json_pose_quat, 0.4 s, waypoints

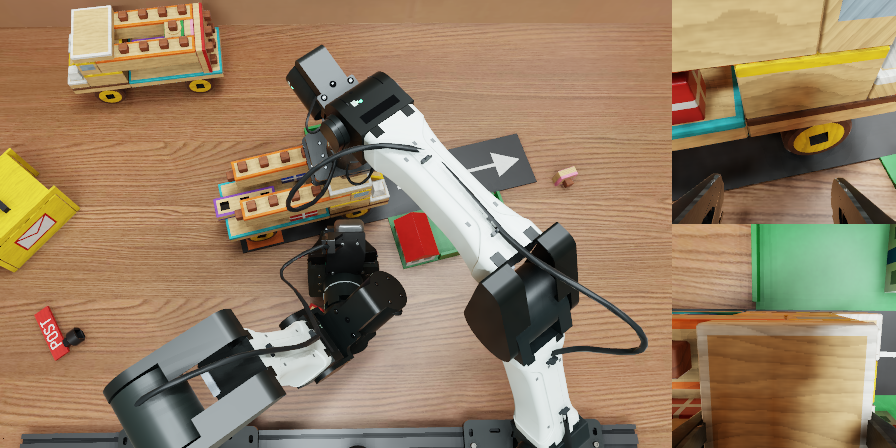R 397 19 149, 25 6 -97, 24 -97 0, 63. L 307 22 65, 90 1 -43, 1 -100 0, 54. Camera 31 40 899, 34 -1 -94, -2 -100 0
{"right": {"position": [0.397, 0.019, 0.149], "rotation": [0.014, -0.985, -0.118, -0.127], "gripper": 0.063}, "left": {"position": [0.307, 0.022, 0.065], "rotation": [0.003, -0.845, -0.004, -0.535], "gripper": 0.054}}

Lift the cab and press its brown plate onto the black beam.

{"right": {"rotation": [0.018, -0.985, -0.114, -0.128], "gripper": 0.029}, "left": {"position": [0.307, 0.023, 0.065], "rotation": [0.004, -0.845, -0.003, -0.534], "gripper": 0.055}}
